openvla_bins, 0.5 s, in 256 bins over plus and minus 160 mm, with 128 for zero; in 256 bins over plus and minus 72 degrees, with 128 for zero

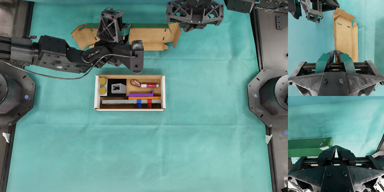R 134 -214 618, -3 11 99, 100 4 2, 0. L -49 -206 588, 45 -61 66, -4 72 69, 2. Camera 684, 2 -20 -98

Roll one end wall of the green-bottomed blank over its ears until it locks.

128 110 137 128 128 128 0 128 130 143 128 128 128 0
